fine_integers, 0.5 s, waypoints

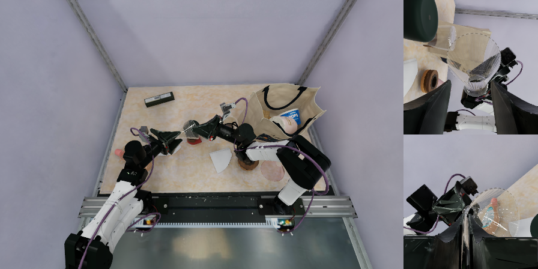R 270 70 254, 32 90 29, 72 -3 -69, 5. L 250 148 217, 80 -59 -11, 10 -4 99, 53. Camera -106 20 854, 50 3 -87, 1 -100 -3
26983,7039,25384,-13071,-2824,-9439,498,25046,14818,21750,15279,7945,6769,5271

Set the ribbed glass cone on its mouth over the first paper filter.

27052,7101,25335,-13083,-2830,-9428,0,25091,14823,22217,15204,7843,6874,0
